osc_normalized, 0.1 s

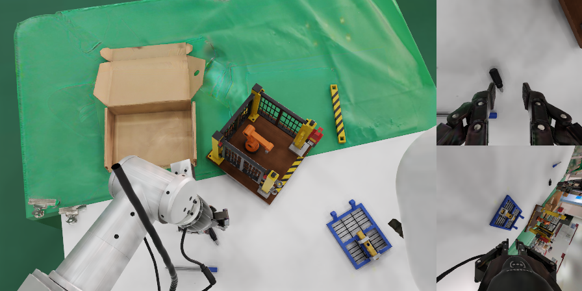R 194 -260 81, 77 28 -57, 29 64 71, 22. L 256 176 63, -10 -25 -96, 5 -97 24, 36. Camera 148 184 988, 33 -5 -94, -15 -99 0

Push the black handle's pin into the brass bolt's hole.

[0.000, 0.000, 0.000, 0.000, 0.000, 0.000, 0.64, 0.005, 0.014, -0.022, 0.048, 0.050, 0.076, 0.38]
